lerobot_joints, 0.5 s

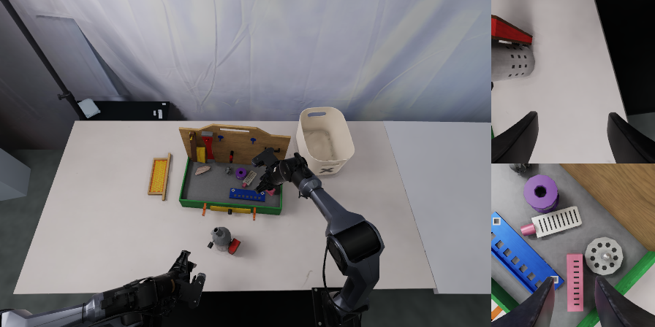R joints 23 110 -79 9 47 -22, 396 -107 126, 27 20 -94, 62 -79 1, 35. L joints -71 51 -22 12 47 32, 85 150 117, 26 -27 -93, -89 30 -34, 61. Camera -7 -1 988, 48 -3 -88, -2 -100 2
{"right_j1.pos": 23.2, "right_j2.pos": 110.1, "right_j3.pos": -79.4, "right_j4.pos": 9.2, "right_j5.pos": 46.8, "right_j6.pos": -21.8, "right_grip.pos": 35, "left_j1.pos": -71.3, "left_j2.pos": 51.4, "left_j3.pos": -22.2, "left_j4.pos": 11.8, "left_j5.pos": 47.3, "left_j6.pos": 32.4, "left_grip.pos": 62}

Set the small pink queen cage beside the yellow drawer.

{"right_j1.pos": 23.5, "right_j2.pos": 114.5, "right_j3.pos": -79.4, "right_j4.pos": 10.6, "right_j5.pos": 42.6, "right_j6.pos": -23.3, "right_grip.pos": 36, "left_j1.pos": -71.3, "left_j2.pos": 51.4, "left_j3.pos": -22.2, "left_j4.pos": 11.8, "left_j5.pos": 47.3, "left_j6.pos": 32.4, "left_grip.pos": 63}
